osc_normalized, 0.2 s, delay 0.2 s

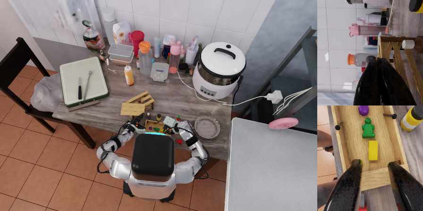R 311 -69 71, 23 54 -81, 92 -39 -1, 32. L 382 93 108, 85 -52 1, 1 0 -100, 3. Camera -176 -20 1191, 51 1 -86, 6 -100 2

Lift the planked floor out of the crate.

[0.001, 0.017, -0.016, -0.015, 0.014, 0.008, 0.19, 0.003, 0.001, -0.004, 0.000, 0.000, 0.000, 1.00]
